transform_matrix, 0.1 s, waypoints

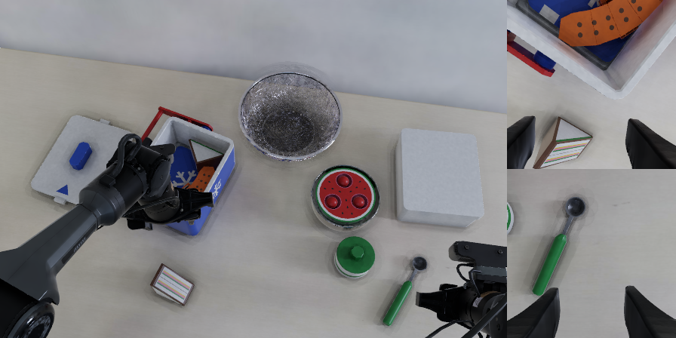R 244 -295 147, 33 0 -94, 0 -100 -1, 46. L 311 193 135, 6 -2 -100, 30 -95 4, 65. Camera 8 -3 963, 45 7 -89, 16 -99 0
right matrix: 0.943 -0.002 0.334 0.244 -0.004 -1.000 0.005 -0.295 0.334 -0.006 -0.943 0.147; gripper: 0.046
left matrix: 0.952 0.300 0.062 0.311 0.302 -0.953 -0.025 0.193 0.052 0.043 -0.998 0.135; gripper: 0.065

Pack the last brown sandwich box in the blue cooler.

right matrix: 0.941 0.002 0.338 0.244 0.000 -1.000 0.006 -0.295 0.338 -0.006 -0.941 0.147
left matrix: 0.865 0.500 0.032 0.289 0.501 -0.866 -0.015 0.197 0.020 0.029 -0.999 0.133; gripper: 0.066
